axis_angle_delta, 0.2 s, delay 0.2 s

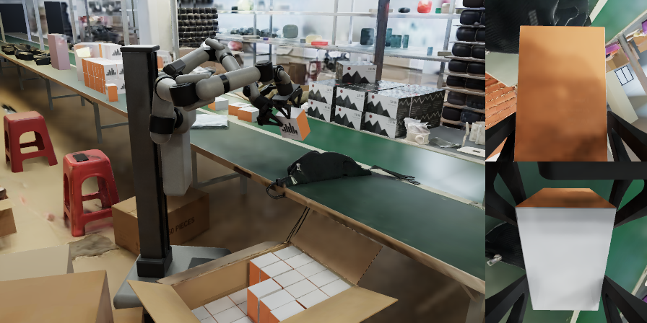R 469 -90 716, 29 35 -89, 49 75 45, 61. L 443 -48 678, 85 -26 -46, 48 76 44, 74. Camera 455 -1688 1092, -10 93 -34, 99 11 0

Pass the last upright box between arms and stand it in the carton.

right position: 1.0 -0.7 0.4; rotation: 0.19 0.00 -0.98 0.3; gripper: 2.1
left position: -1.2 0.7 -0.1; rotation: 0.79 0.58 -0.19 0.5; gripper: 9.0
